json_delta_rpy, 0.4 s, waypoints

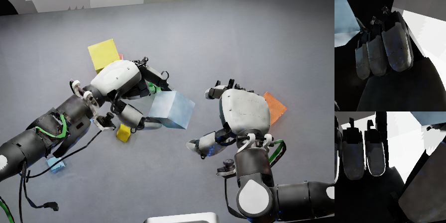R 361 -75 151, 38 78 -50, -90 44 0, 89, tips 34 133 70, 39 16 79, 26 76 4, 40 74 -8, 53 73 -26. L 400 7 146, -43 -90 0, 90 -43 0, 56, tips 35 -114 73, 35 -33 76, 20 -73 12, 33 -72 -2, 47 -71 -15. Camera 162 22 974, 26 -3 -96, -11 -99 0

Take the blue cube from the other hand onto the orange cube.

{"right": {"position": {"x": 13.0, "y": 39.9, "z": -3.3}, "rotation": {"roll": 0.3, "pitch": 0.2, "yaw": 0.3}, "grip": 0.98, "thumb": {"thumb_x": 0.2, "thumb_y": -0.8, "thumb_z": 0.1}}, "left": {"grip": 0.40}}
